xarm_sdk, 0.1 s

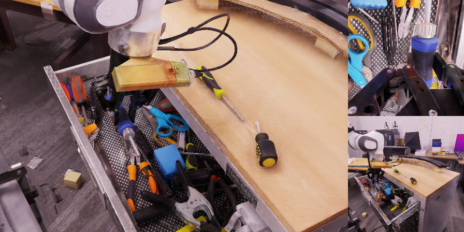R 427 93 -32, -19 3 -98, -97 13 19, 32. Camera 189 -477 539, 39 62 -68, 85 -53 0
arm.set_servo_cartesian([427.5, 92.8, -32.1, 169.1, 0.3, -97.8])
arm.set_gripper_position(310)

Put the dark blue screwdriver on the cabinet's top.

arm.set_servo_cartesian([446.2, 118.5, 33.4, 171.1, 1.2, -97.2])
arm.set_gripper_position(5)
